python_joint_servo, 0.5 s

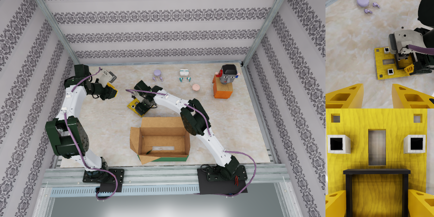R joints 46 144 123 -46 -3 -1, 387 121 24, 22 33 -92, 76 -65 -5, 61. L joints 11 94 79 -48 39 45, 396 257 199, 44 -57 -70, -75 -66 7, 29. Camera -151 2 956, 49 0 -87, -2 -100 -1
right.servo_j([0.803, 2.510, 2.142, -0.798, -0.060, -0.025])
right.gripper.move(0.061)
left.servo_j([0.189, 1.640, 1.377, -0.829, 0.689, 0.789])
left.gripper.move(0.029)

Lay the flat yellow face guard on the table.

right.servo_j([0.799, 2.529, 2.147, -0.772, -0.008, -0.018])
right.gripper.move(0.020)
left.gripper.move(0.030)
